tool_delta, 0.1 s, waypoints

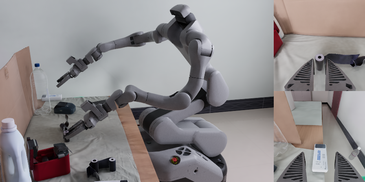R -553 727 2150, -78 60 -16, -20 0 98, 97. L -365 802 1519, -82 54 -20, -23 1 97, 39. Base. Camera 840, 0 34 94, 100 0 0

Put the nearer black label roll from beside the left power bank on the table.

R500511502498502506508 L525486446500499500501 B500500500
